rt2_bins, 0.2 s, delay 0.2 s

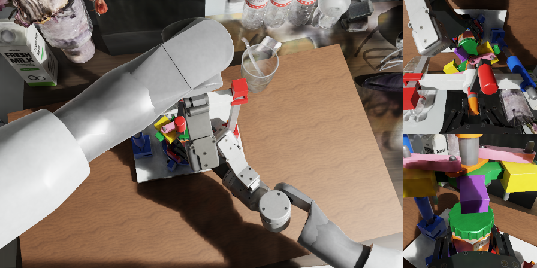R 470 -20 155, 84 48 -25, 50 -87 0, 54. L 476 -19 354, 27 2 -96, -3 100 2, 16. Camera 169 19 1042, 31 -7 -95, -23 -97 0

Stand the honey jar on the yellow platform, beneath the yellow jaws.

0 128 128 128 129 129 128 4 128 128 128 128 128 128 239
